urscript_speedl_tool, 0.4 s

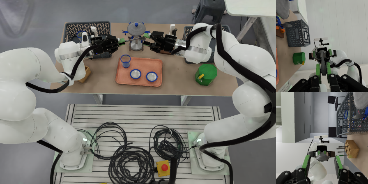R 43 777 708, -95 0 31, 0 100 -1, 50. L -78 776 690, 96 0 29, 0 -100 -1, 12. Camera 1047, 1 89 45, 100 -1 0

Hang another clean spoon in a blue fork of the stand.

speedl(in_tool([-0.004, 0.000, 0.011, 0.00, -0.01, 0.00]), a=5) # right
rq_move(223) # right
speedl(in_tool([0.000, 0.000, 0.000, 0.00, 0.00, 0.00]), a=5) # left
rq_move(254) # left
